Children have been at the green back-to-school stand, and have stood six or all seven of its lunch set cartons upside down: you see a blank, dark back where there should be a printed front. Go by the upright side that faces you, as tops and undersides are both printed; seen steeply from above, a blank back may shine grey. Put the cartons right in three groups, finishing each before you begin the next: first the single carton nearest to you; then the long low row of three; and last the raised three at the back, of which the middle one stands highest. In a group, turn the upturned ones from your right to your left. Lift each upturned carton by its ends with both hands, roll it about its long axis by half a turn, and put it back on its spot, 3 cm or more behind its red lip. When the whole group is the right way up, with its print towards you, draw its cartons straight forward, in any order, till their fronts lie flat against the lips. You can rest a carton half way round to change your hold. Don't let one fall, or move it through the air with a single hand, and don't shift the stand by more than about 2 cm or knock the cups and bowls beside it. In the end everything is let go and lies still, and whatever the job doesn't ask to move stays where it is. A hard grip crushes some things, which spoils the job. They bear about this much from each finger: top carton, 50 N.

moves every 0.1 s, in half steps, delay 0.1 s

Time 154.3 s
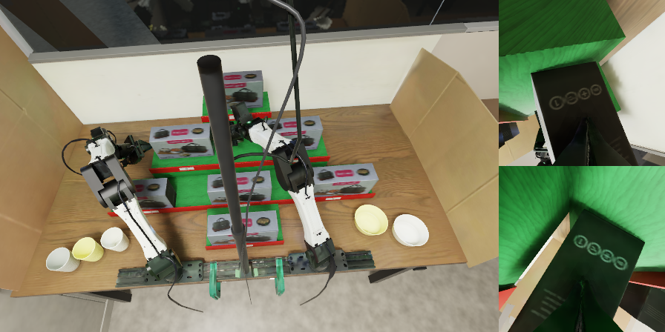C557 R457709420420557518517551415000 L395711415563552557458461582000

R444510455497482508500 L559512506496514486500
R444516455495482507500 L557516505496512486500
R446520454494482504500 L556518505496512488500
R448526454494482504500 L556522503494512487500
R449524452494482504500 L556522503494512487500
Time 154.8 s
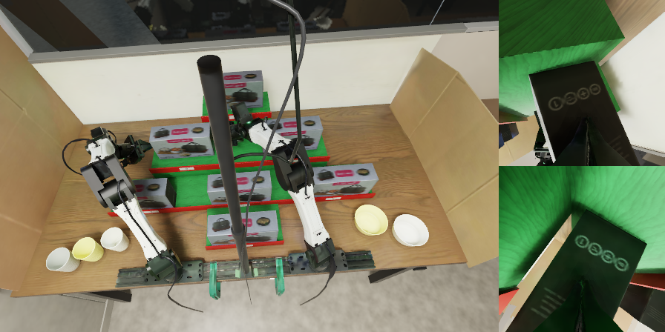C557 R457709421420557519516551415000 L395711416563552557458461582000

R449524452494482504500 L556520503494512487500
R449524452494482504500 L556520503494512487500
R449524452494482504500 L556520503496512488500
R449524452494482504500 L556520503496512488500
R449524452494482504500 L556520503494512487500
R450524450494480504500 L557520501494512487500
R448524450494480504500 L557520501494512487500
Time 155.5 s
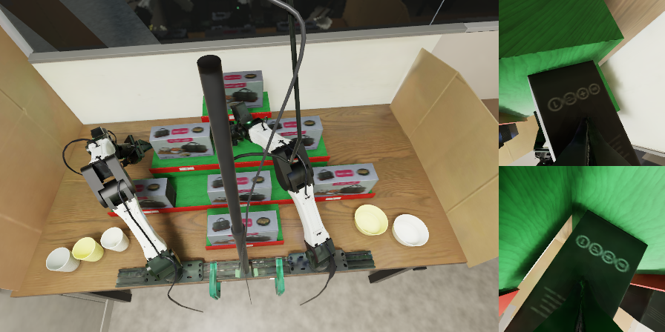C557 R457709421420557520515551415000 L395711416563552558458461582000

R471532468494490500500 L530524498492506493500
R493540489495498496500 L506526496492500497500
R503544497494502494500 L494528494492498499500
R524550515495510490500 L471532492490492505500
R544558531495516485500 L451534489490486509500
R556562541495520483500 L437536486490484511500
R541554534500516481500 L455538490491496520500
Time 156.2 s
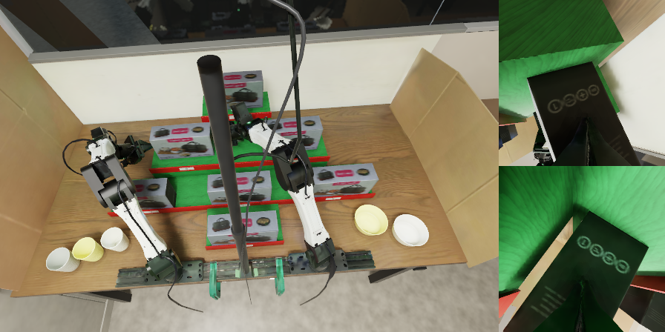C557 R457709421421557521515551415000 L394712416562553558457461582000

R525544526503510480500 L470538496493510527500
R519544511502508475500 L485536501496522535500
R516540510504506476500 L485526507506526538500
R511536506504504476500 L488518509510526537500
R509526510507502481500 L485516507508518531500
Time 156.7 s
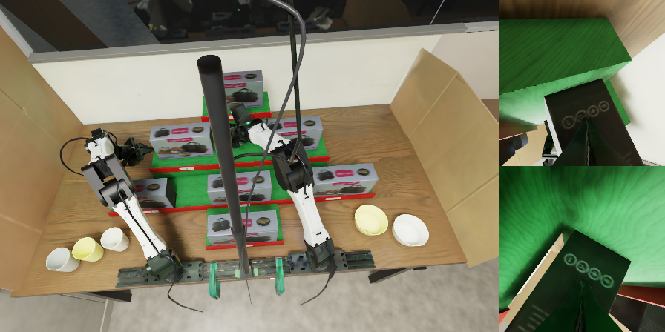C557 R459715420427565520518546413000 L394716414561561550469460586000

R512526515508504484500 L483518507505516527500
R516532516506504483500 L482518504503514527500
R515536512503504480500 L485520505503516527500
R513536511503504480500 L487518506503516527500
R511534510505504480500 L485518505503516527500
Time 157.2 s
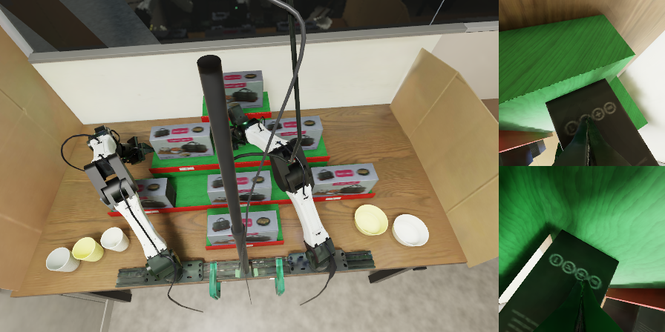C557 R459716418430569519521545413000 L395717414560565547479456587000

R514530515506504483500 L483518505503512522500
R516526521507504486500 L483516505502508520500
R517522523507504487500 L483516505501506515500
R517524523506504489500 L484514503500504513500
R517524523506504489500 L483512505500504513500
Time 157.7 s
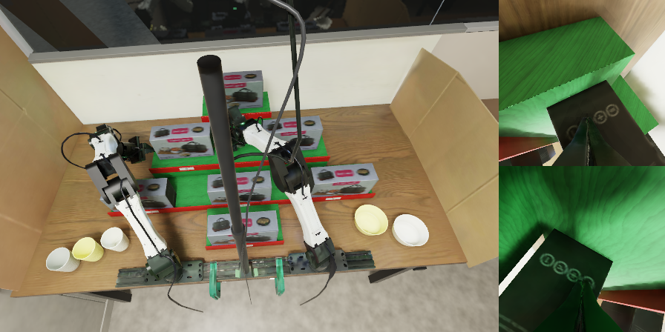C557 R458717416433572518524544413000 L395718415558568545487454588000

R515524522506506489500 L483512505499502510500
R515520518505504491500 L484510503499502510500
R512512513502504494500 L487506500500500506500
R509502510 L492502499
R504500506 L496498499
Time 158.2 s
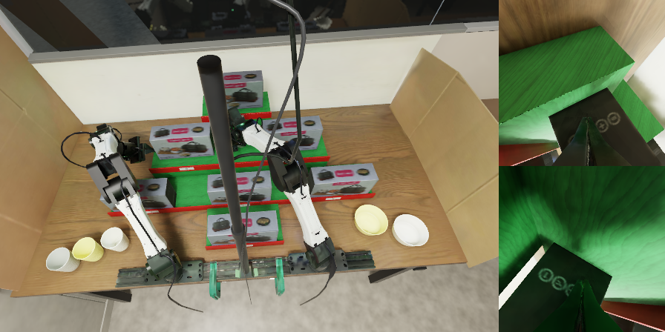C557 R459720418436574520525545414000 L393720415556571543490454588000

L496498499
L496498499
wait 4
R502506507499504497500 L511486500501500503500
R502514513496510494500 L520474497502500507500
R489504502496504499500 L527476497503500503500
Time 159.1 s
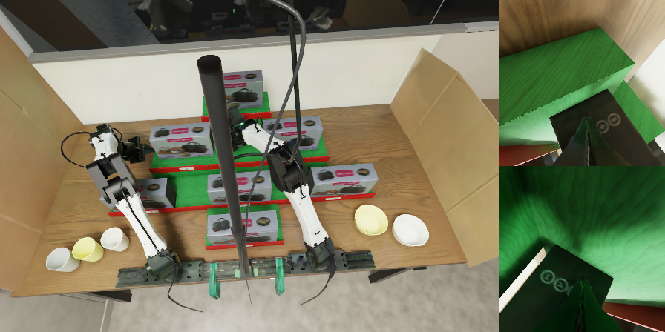C557 R459721419437575520525544414000 L393720415555571543491453588000

R477490488498498506500 L535474497503502497500
R465474473499492510500 L538472501503504492500
R459466466500488513500 L542474502503504486500
R460466469500488513500 L540474501502504488500
R465468473500490511500 L537474503504504489500
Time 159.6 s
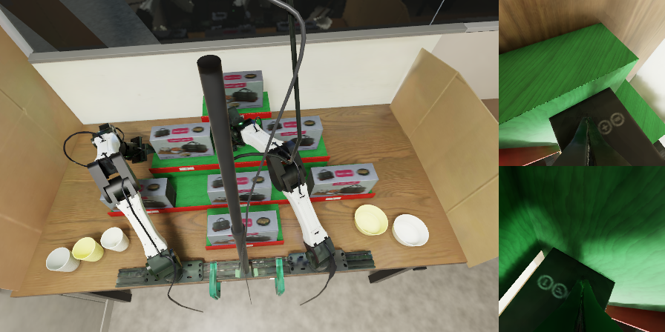C557 R458721419437575519525543413000 L395720415555571543492453588000

R468468476500492511500 L537474503504504489500
R468468476500492511500 L537474503504504489500
R468468476500492511500 L537474503502504488500
R468468476500492511500 L537474503502504488500
R459462473502488513500 L544472507505506485500
R449456469503484516500 L551468512509506482500
R448450448502484518500 L547464493509506482500
R446442426502484518500 L543458473510506482500
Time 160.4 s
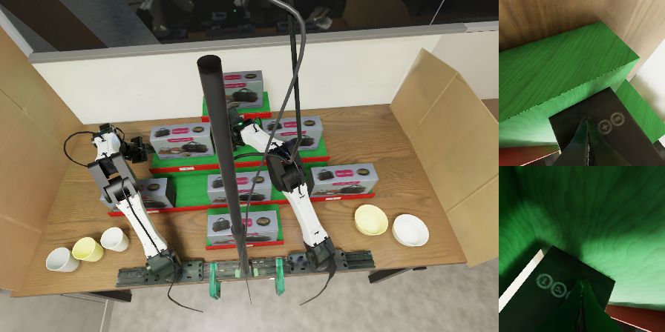C557 R458721419437575520524544414000 L395720415555571544492453588000

R451444404500484517500 L544460454508506484500
R452446396498484516500 L542462453510508484500
R452446402498482516500 L539464461513508488500
R451446423500482517500 L539464480515510488500
R453446430501484515500 L540464482513510488500
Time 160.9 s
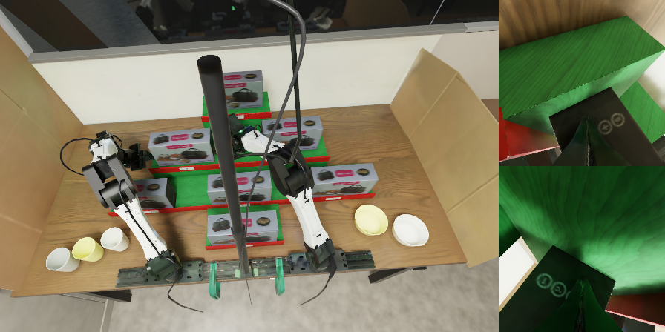C557 R458721409436575519524543413000 L396720405555571543490455589000

R455448435503484516500 L542466483514510486500
R456448433503484516500 L540466482514508486500
R454448437502484518500 L539466484514508486500
R454448437500484517500 L539466486511508487500
R456448440500484517500 L538466488511508487500
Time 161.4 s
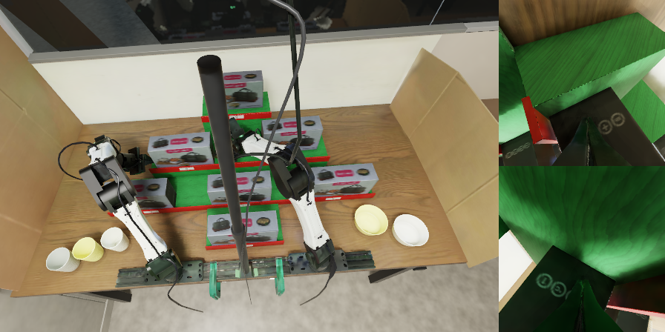C557 R459721405436575520524544413000 L396720401555571543490454588000

R456448440501484515500 L538468488511508487500
R455448442501484515500 L537468485512508485500
R454448445500482517500 L538468488510506484500
R454448445500482517500 L537470492508506484500
R453450447500480517500 L536472494507506486500
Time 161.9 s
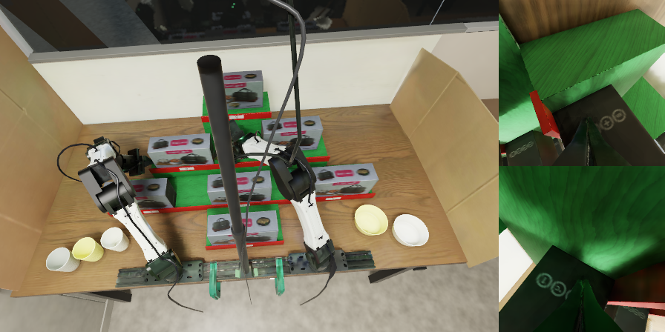C557 R459721404437575522522544413000 L396720400555571544491453588000

R453450447500480517500 L536472494507506486500
R453450447498480516500 L536472494507506486500
R453450447498480516500 L536472494507506486500
R453448447498480516500 L536472494507506486500
R453448447498480516500 L536472494507506486500
R475462464500488511500 L517476493505504491500
R498476482501496504500 L496482492504500499500
R508482490500502500500 L486484493505498504500
R527496507502508494500 L468488493502496511500
R549508524502516488500 L450492493500492517500
R561514532501520485500 L441494492501492522500
R565480538511516481500 L440448496507498528500
R566446540519510477500 L437400499514504533500
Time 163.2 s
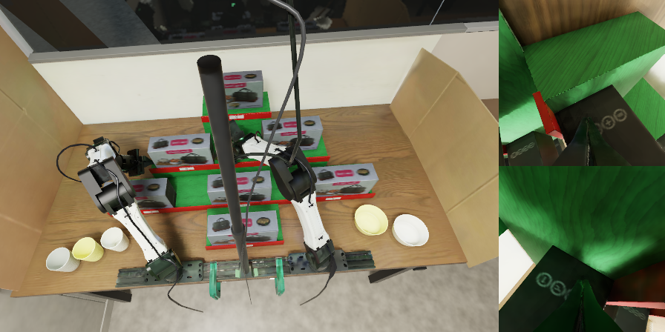C557 R461722403440577522522543412000 L395719399554573543492454588000

R574408543527502471500 L438360508527512539500
R576374548537496468500 L440344513534516542500
R587366548540492465500 L464354513534524542500
R594374546540488463500 L483370513534528542500
R601398544536488464500 L506408513530530540500
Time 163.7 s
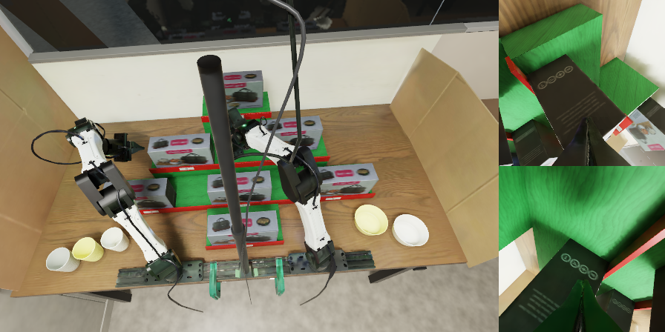C557 R470705404452584526536546419000 L392692402548573549510440579000

R606416544533490467500 L524438511527530537500
R597432538527492471500 L529460508519526530500
R601438533523492476500 L538470507518526528500
R606440531522490480500 L543474509520526528500
R601444527521490484500 L542476508520524528500
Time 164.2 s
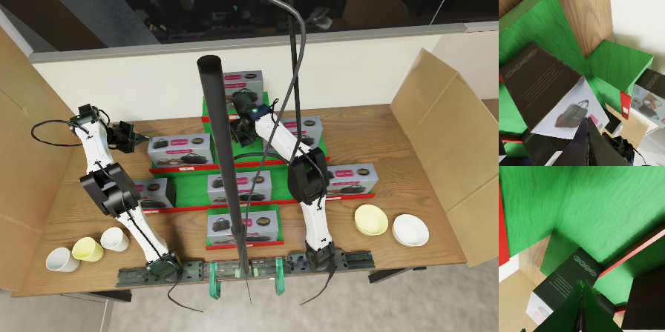C557 R484694407460587530549548427000 L403683405549571549532432566000

R600454525517492487500 L549486505518524528500
R600466516515490488500 L550498507517522525500
R600478512510492489500 L551504505513522524500
R603484509508492490500 L555504507513522524500
R604492505506492489500 L554504509517522525500
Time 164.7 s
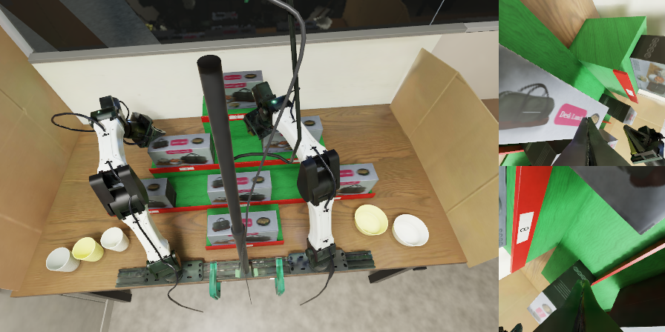C557 R497688411460585535554552434000 L418681408552570548549429551000

R604498505505492491500 L556504509517522525500
R603498502506490494500 L556504509517520523500
R602498500506490494500 L555506511517520523500
R600498499506490494500 L555508511517520523500
R574500494505494493500 L530506506512512521500
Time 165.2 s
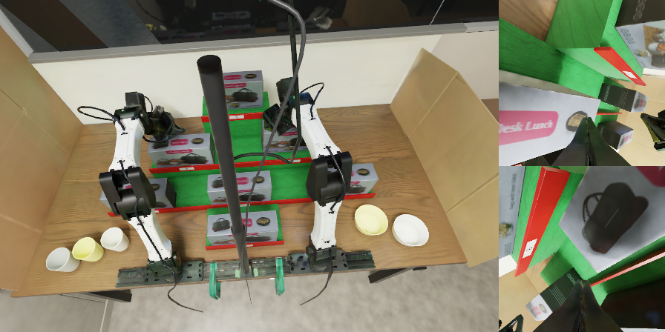C557 R515685415458583537557556440000 L438682411556569546563429530000

R573502498504494495500 L526514509510510520500
R578502500505494498500 L533520516512512521500
R595500506505494498500 L546530520512516521500
R578504502504496495500 L527528514509510518500
R573508504504494495500 L524528521509508518500
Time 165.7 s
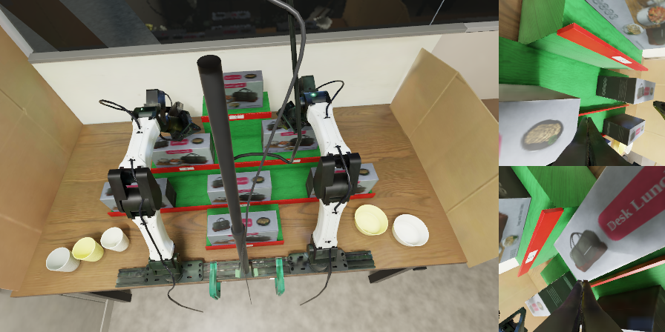C557 R526684416455581538558559444000 L451682412558569544570431516000

R575512510505492498500 L532528528512510519500
R585516513503494497500 L541526534514512520500
R594516516505494498500 L551530535514514520500
R592518516504492499500 L551530537516514521500
R593518514504492499500 L554522540520514522500
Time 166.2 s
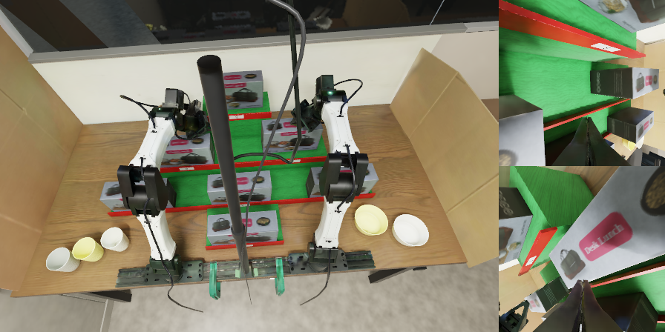C557 R539684418451578540559563449000 L467685414560569541575434500000

R570518512505494498500 L529514538517508519500
R570516512505492498500 L528512540519508517500
R574518511504492499500 L536514542521508518500
R593520514506492500500 L550516543522512521500
R575522510 L536518536517508519500
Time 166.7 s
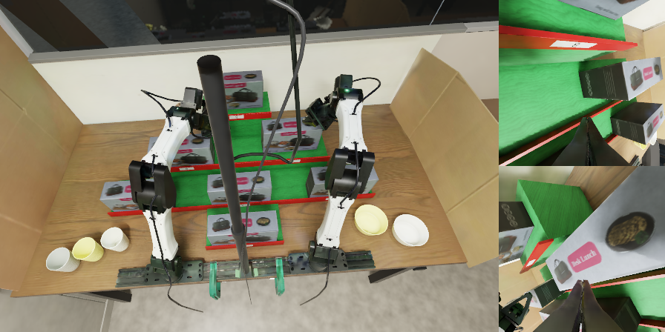C557 R550683420448575541560566455000 L479685416561568540577438486000

R571524510506494500500 L534516537517506517500
R573524509508492503500 L539514541520506516500
R583526510507492505500 L546514544522508516500
R574528507506494502500 L536516536518506515500
R559526508508494503500 L527516533516504514500
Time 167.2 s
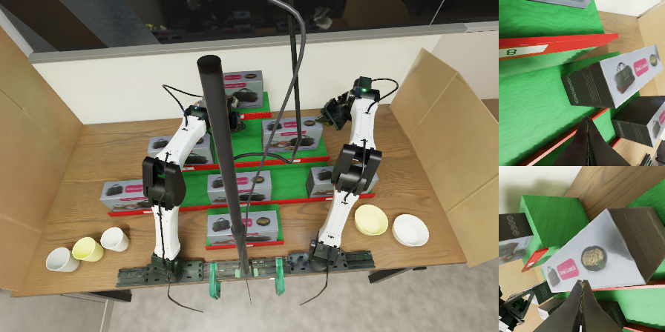C557 R563685422444570543559571461000 L495687417563567538577444471000

R545522505508492503500 L516510533515502512500
R543522505506494502500 L517506531516502510500
R544526503504496501500 L515508531514502509500
R542526502503496503500 L509510529512500508500
R538524501 L504512531510500508500
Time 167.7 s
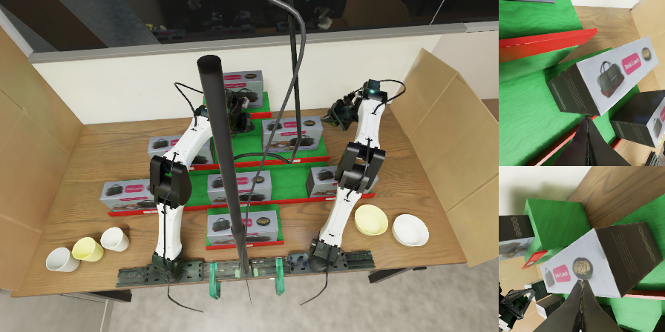C557 R567686424439566544559575469000 L502687417565566537576446464000

R538524501502498501500 L499512532510498508500
R536524500 L500510530510498508500
R536524500500500500500 L501510528510498508500
R536526500499500502500 L503508529510498508500
R534526499 L496510530510498508500
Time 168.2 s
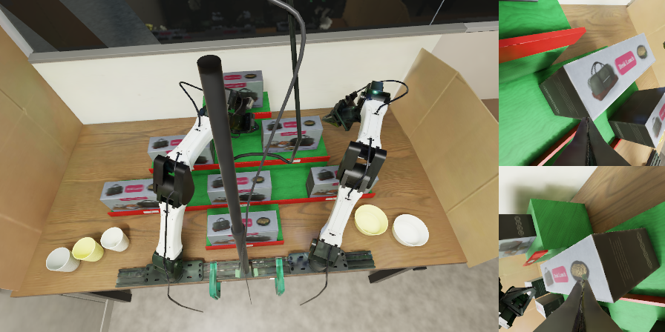C557 R569687425437563545558577473000 L506686417566566536575447460000

R533524497 L489512530539526527500
R529522495 L485514531569556544500
R529520497 L485512531594580559500
R529522497494504498500 L485514531606594565500
R529522495494504498500 L486514529613600570500
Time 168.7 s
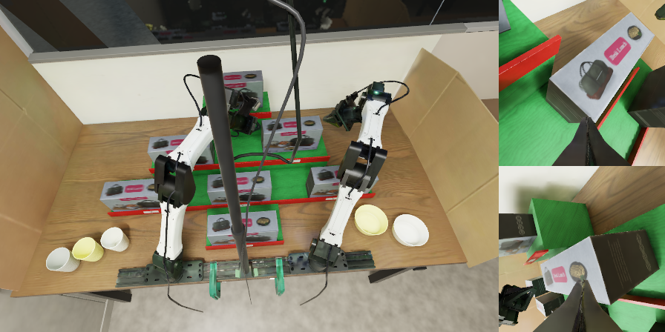C557 R569687425436563545558577474000 L507686417567565536561481423000

R525522496494504498500 L484514528615602572500
R516514497 L484514528616602573500
R507508498 L484514528616604573500
R503504499 L482514528585572553500
L482514528555542536500
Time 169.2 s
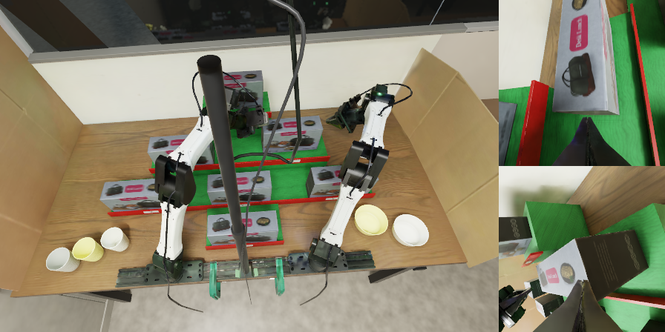C557 R572689424437564544557577472000 L507687417567565536504546411000

L482514528529518521500
L482514528516504514500
L482514528511498510500
L482514528507496509500
L485512524506494506500
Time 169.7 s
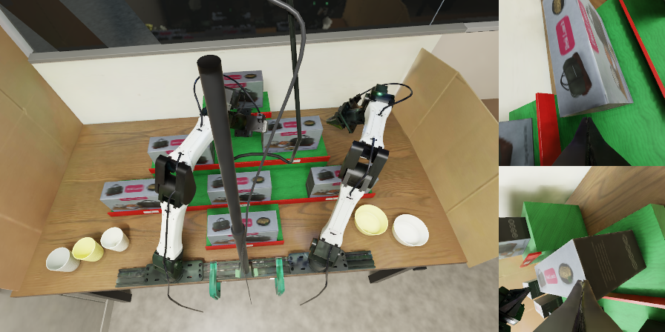C557 R573690424438564544558576471000 L506687418566566537485560421000

L489508519503496503500
L492502510
L495500507
L494498504
L494498504
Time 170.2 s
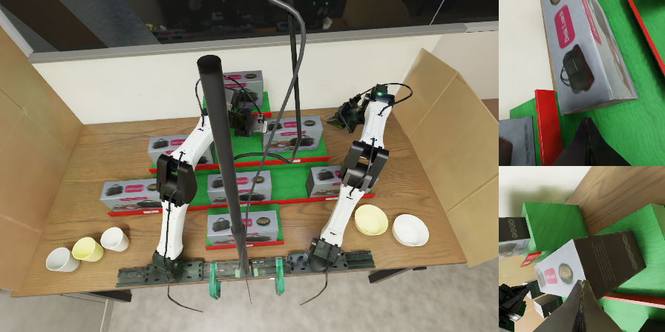C557 R573690424438564544558576471000 L506689419564566539485560422000

L494498504
L497498503
hold
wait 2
R492514497503500499500 L505518493
R485526495 L507534487
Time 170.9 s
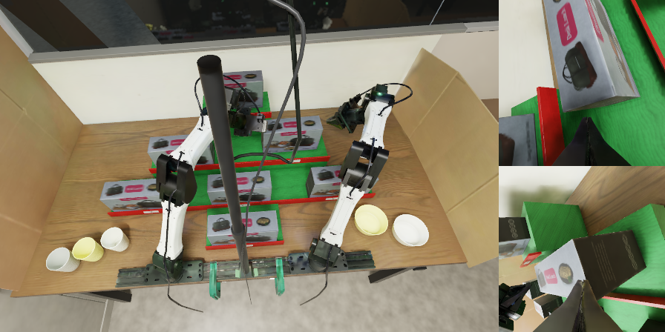C557 R573690425438564545558576472000 L505688420564565540486561422000

R481544489 L507566481493498502500
R482536485499502497500 L506580477490498505500
R481520487 L507574481490498503500
R481512487 L504578482490496505500
R482520490 L504588482488496504500
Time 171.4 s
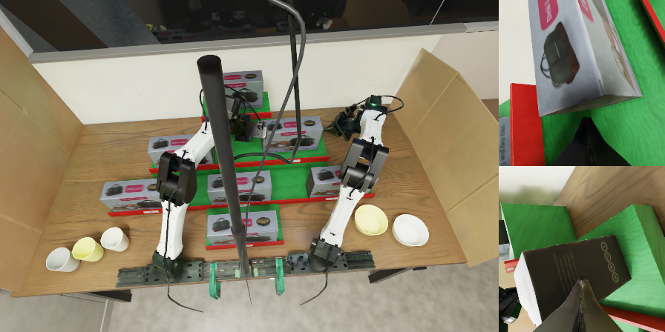C557 R573703425439565545558576470000 L505699422564565541486562423000

R482532490 L504598482487496506500
R482544490498500499500 L505598479487498506500
R481552487496500501500 L506592477487498506500
R482554490495500502500 L508578477488498504500
R481562487490500503500 L508572477490498505500
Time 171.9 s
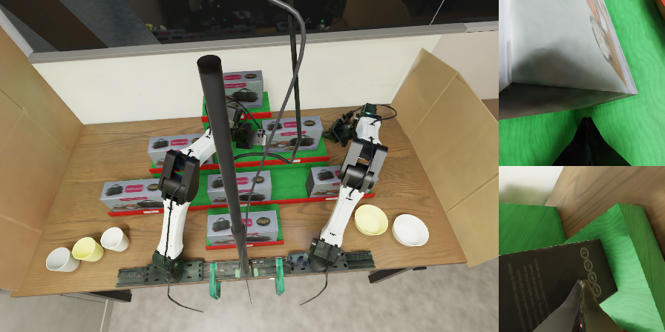C557 R573714425439565546559575471000 L505713423562566542487561422000

R481564487490500503500 L509572475490498505500
R481570487490500503500 L509576474490498505500
R473546486494498506500 L520548469491504501500
R464516487497494509500 L530520464492508497500
R457492491500492511500 L539492463496512492500
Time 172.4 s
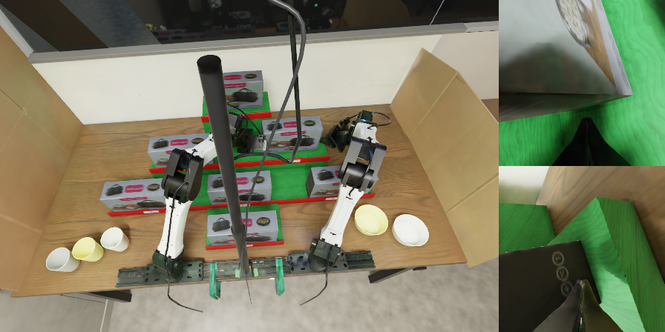C557 R572721425439565545559575470000 L506719423562567542487561422000

R451482493504490514500 L546478461497514490500
R460484492502492511500 L536482464496512492500
R467486492501494509500 L530484468496510492500
R467486492501494509500 L530482468496510492500
R467486492501494509500 L530484468496510492500
R467486492501494509500 L530484470496510492500
R467486492501494509500 L530484470496510492500
R458482494504490514500 L541474468500514489500
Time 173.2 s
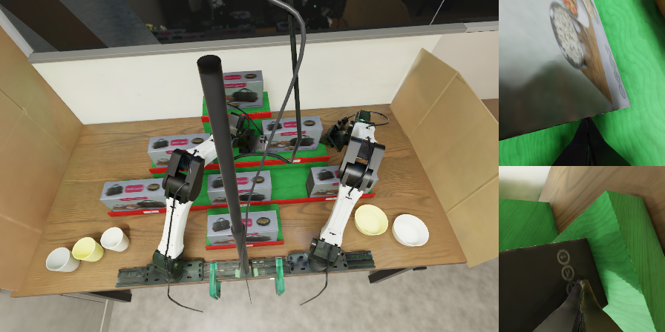C557 R570720425437564545558576472000 L508719422564566540486561422000

R449476495504488518500 L552466465500518487500
R455472478507490517500 L555460445501520485500
R461468461509490516500 L560454426501520485500
R463470442505492515500 L559456411501522485500
R467470444506492513500 L561458411503522486500
